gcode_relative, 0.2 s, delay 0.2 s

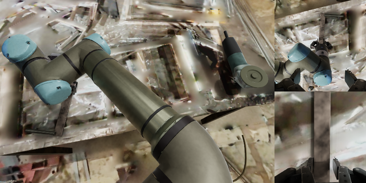R 519 370 21, 1 0 -100, -7 -100 0, 42. L 375 361 420, 48 1 -88, 2 100 2, 88. Camera 282 57 670, 35 2 -93, 3 -100 -1

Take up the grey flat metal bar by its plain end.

T1 G91 G1 X0.2 Y0.4 Z-2.9 A0.0 B0.0 C0.0 S41.8
